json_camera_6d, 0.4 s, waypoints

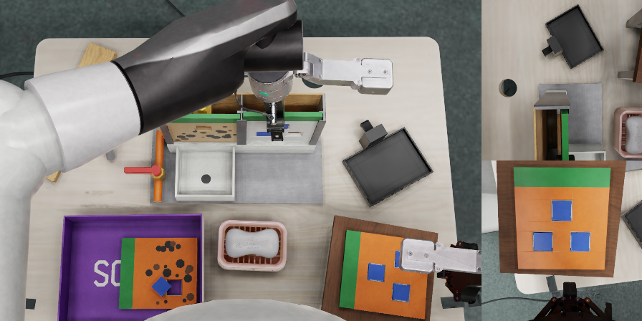R 319 176 935, -23 21 95, 14 -96 25, 0. L 58 -71 942, 12 24 96, -1 97 -25, 8. Camera 1092, 0 -25 -97
{"right": {"position": [0.319, 0.176, 0.935], "rotation": [-0.964, -0.186, -0.189, 0.137, -0.960, 0.245], "gripper": 0.000}, "left": {"position": [0.058, -0.071, 0.942], "rotation": [0.993, -0.023, -0.116, -0.007, 0.969, -0.246], "gripper": 0.008}}

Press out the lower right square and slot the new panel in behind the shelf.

{"right": {"position": [0.320, 0.176, 0.935], "rotation": [-0.964, -0.186, -0.190, 0.137, -0.960, 0.245], "gripper": 0.000}, "left": {"position": [0.059, -0.068, 0.952], "rotation": [0.993, -0.022, -0.118, -0.008, 0.970, -0.244], "gripper": 0.000}}
